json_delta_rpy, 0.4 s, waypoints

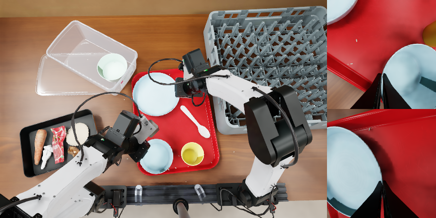R 375 -43 31, 19 34 -92, 5 -94 -34, 4. L 170 88 48, 13 -43 -89, -70 -68 22, 5. Camera 65 29 789, 30 -1 -95, -2 -100 0

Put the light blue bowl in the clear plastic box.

{"right": {"position": {"x": 0.1, "y": 0.1, "z": 0.1}, "grip": 0.00}, "left": {"position": {"x": 2.3, "y": -5.3, "z": 27.5}, "rotation": {"roll": -1.3, "pitch": -1.5, "yaw": 1.9}, "grip": 0.00}}
